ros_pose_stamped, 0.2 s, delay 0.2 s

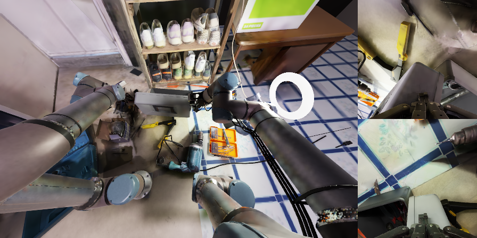R 468 -69 211, 22 36 -91, -90 43 -6, 0. L 498 326 202, 11 -65 -75, 87 43 -25, 0. Camera 77 -3 770, 47 5 -88, 5 -100 -3
right_pose: {position: {x: 0.4680, y: -0.0694, z: 0.2105}, orientation: {x: -0.528, y: 0.821, z: 0.092, w: 0.195}}
right_gripper: {position: 0.0000}
left_pose: {position: {x: 0.4980, y: 0.3259, z: 0.2022}, orientation: {x: 0.457, y: 0.817, z: -0.275, w: 0.221}}
left_gripper: {position: 0.0000}

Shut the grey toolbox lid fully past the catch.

right_pose: {position: {x: 0.4995, y: -0.0703, z: 0.2206}, orientation: {x: -0.528, y: 0.821, z: 0.094, w: 0.196}}
right_gripper: {position: 0.0004}
left_pose: {position: {x: 0.5302, y: 0.3210, z: 0.2115}, orientation: {x: 0.457, y: 0.816, z: -0.276, w: 0.221}}
